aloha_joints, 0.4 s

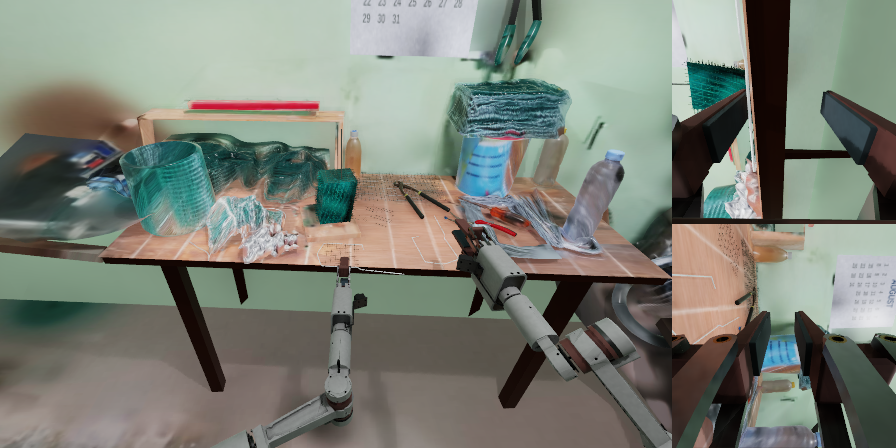R joints 123 -59 -116 -118 -3 52 -50, 675 -272 133, 99 11 1, -1 0 100, 22. L joints -103 -103 153 -74 80 60 3, 718 -23 -26, 100 -6 -6, -6 0 -100, 61. Torso joints 296. Base. Camera 105 2 534, 83 0 -56, 0 -100 0
[-1.796, -1.806, 2.664, -1.290, 1.389, 1.050, 0.061, 0.78, 2.145, -1.038, -2.028, -2.060, -0.054, 0.908, -0.865, 0.28, 0.296, 0.000, 0.000, 0.000]

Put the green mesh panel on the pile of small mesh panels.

[-1.732, -1.819, 2.644, -1.341, 1.423, 1.037, 0.109, 0.77, 2.145, -1.038, -2.028, -2.060, -0.054, 0.908, -0.865, 0.28, 0.296, 0.000, 0.000, 0.000]
